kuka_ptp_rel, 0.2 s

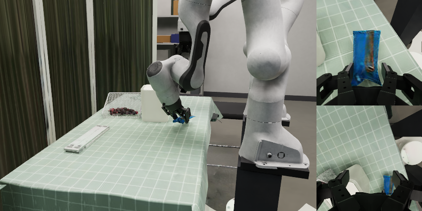R joints 37 -32 -28 -150 -16 120 82, 375 -201 277, -1 1 -100, -96 29 2, 76. L joints -13 15 -7 -148 -70 141 107, 340 26 46, -19 -60 -78, -96 29 1, 48. Camera 59 1199 446, 31 -91 -27, -95 -32 0

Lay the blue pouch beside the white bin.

R: PTP_REL {A1 -0.06, A2 -0.05, A3 0.11, A4 -0.07, A5 -0.07, A6 -0.03, A7 -0.31}
R: GRIP(76.3)
L: PTP_REL {A1 0.03, A2 1.07, A3 -0.04, A4 0.42, A5 -0.72, A6 0.33, A7 0.99}
L: GRIP(39.9)
